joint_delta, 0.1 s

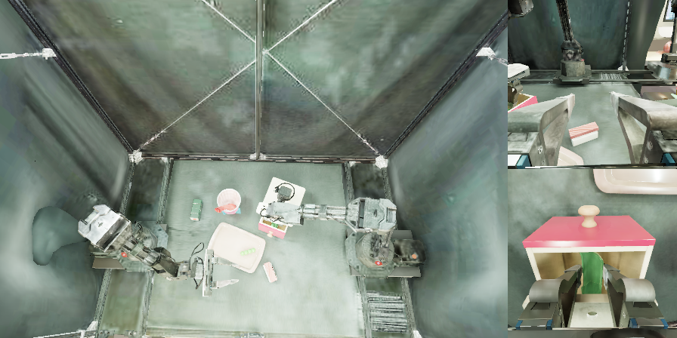R joints -12 17 10 -10 64 104, 116 -77 77, 15 -6 -99, 36 93 -1, 25. L joints -33 2 59 -37 -67 17, -112 67 199, 1 -100 -1, -100 -1 -1, 40. Camera -221 -1 1237, 44 1 -90, 3 -100 0

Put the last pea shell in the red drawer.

R518510505470494524487 L500500500500500500501
